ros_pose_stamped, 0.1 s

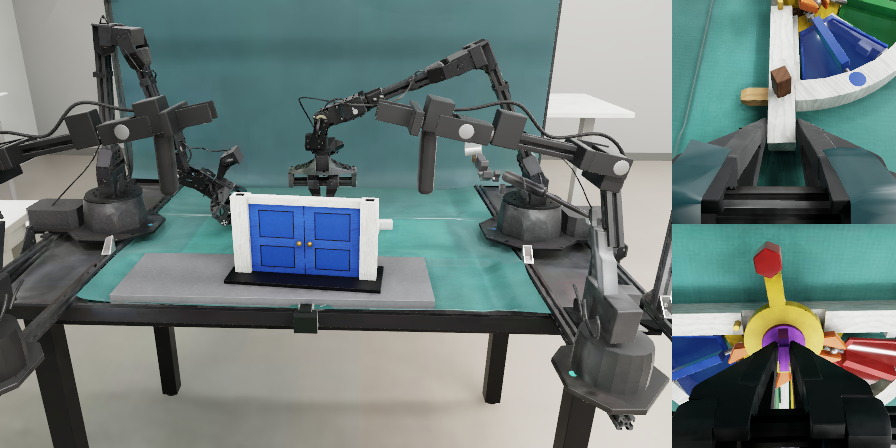R 10 -8 47, -2 0 -100, 5 -100 0, 6. L 17 143 14, 3 -83 -56, -100 -3 -1, 19. Camera -1175 -92 477, 93 4 -36, 5 -100 0
right_pose: {position: {x: 0.0096, y: -0.0076, z: 0.0471}, orientation: {x: 1.000, y: 0.025, z: -0.009, w: 0.002}}
right_gripper: {position: 0.0062}
left_pose: {position: {x: 0.0165, y: 0.1430, z: 0.0141}, orientation: {x: 0.633, y: -0.616, z: 0.338, w: 0.324}}
left_gripper: {position: 0.0187}

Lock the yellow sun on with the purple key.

right_pose: {position: {x: 0.0097, y: -0.0087, z: 0.0421}, orientation: {x: 1.000, y: 0.016, z: -0.012, w: 0.004}}
right_gripper: {position: 0.0000}
left_pose: {position: {x: 0.0165, y: 0.1430, z: 0.0141}, orientation: {x: 0.632, y: -0.617, z: 0.338, w: 0.324}}
left_gripper: {position: 0.0123}
